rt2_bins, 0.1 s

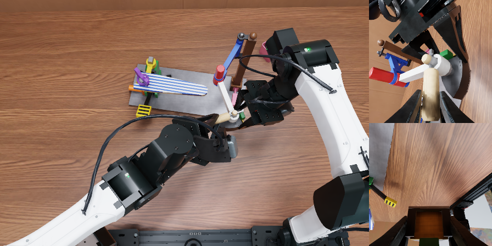R 279 -111 208, -15 49 -86, -96 -29 0, 40. L 252 -40 259, 64 -65 -41, -68 -22 -70, 16. Camera 27 32 912, 33 -1 -95, -2 -100 0

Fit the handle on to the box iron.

0 128 128 128 128 128 128 255 128 128 128 128 128 128 255
